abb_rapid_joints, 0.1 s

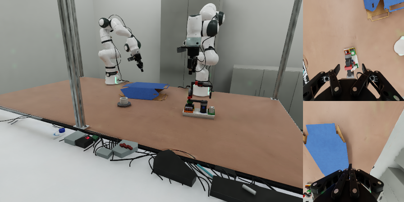R joints 65 -22 22 -160 32 157 139, 45 -82 199, -5 34 -94, -99 -17 -1, 0. L joints -21 -10 20 -127 6 115 89, 488 540 287, -3 2 -100, -100 5 3, 80. Camera 1665 804 487, -85 -41 -32, -43 90 0
T_ROB_R: MoveAbsJ [64.6,-22.1,21.6,-159.8,32.1,157.1,139.3], vmax, fine, tool0;
T_ROB_R: g_MoveTo 0.5;
T_ROB_L: MoveAbsJ [-21.3,-10.2,19.6,-126.5,5.6,115.4,89.2], vmax, fine, tool0;
T_ROB_L: g_MoveTo 80.3;

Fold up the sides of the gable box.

T_ROB_R: g_MoveTo 0.1;
T_ROB_L: MoveAbsJ [-22.8,-8.6,15.2,-124.1,7.8,111.8,73.2], vmax, fine, tool0;
T_ROB_L: g_MoveTo 80.4;
